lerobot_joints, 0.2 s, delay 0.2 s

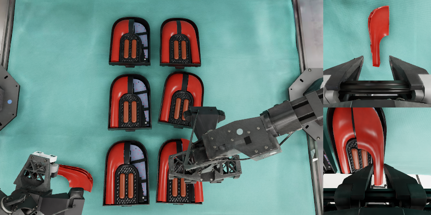R joints 21 13 17 17 54 101, -196 -107 89, -26 1 -97, 1 -100 -2, 19. L joints -50 4 29 13 66 -43, -205 240 91, 24 -6 -97, -94 22 -25, 50. Camera -192 -10 791, 23 -1 -97, 1 -100 1
{"right_j1.pos": 21.3, "right_j2.pos": 13.0, "right_j3.pos": 17.5, "right_j4.pos": 17.1, "right_j5.pos": 54.3, "right_j6.pos": 101.4, "right_grip.pos": 28, "left_j1.pos": -50.1, "left_j2.pos": 4.3, "left_j3.pos": 28.8, "left_j4.pos": 12.5, "left_j5.pos": 65.7, "left_j6.pos": -42.6, "left_grip.pos": 75}

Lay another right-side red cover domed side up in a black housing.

{"right_j1.pos": 22.1, "right_j2.pos": 18.2, "right_j3.pos": 12.9, "right_j4.pos": 14.2, "right_j5.pos": 58.9, "right_j6.pos": 106.6, "right_grip.pos": 0, "left_j1.pos": -46.4, "left_j2.pos": 7.7, "left_j3.pos": 29.8, "left_j4.pos": 13.7, "left_j5.pos": 60.8, "left_j6.pos": -40.8, "left_grip.pos": 39}
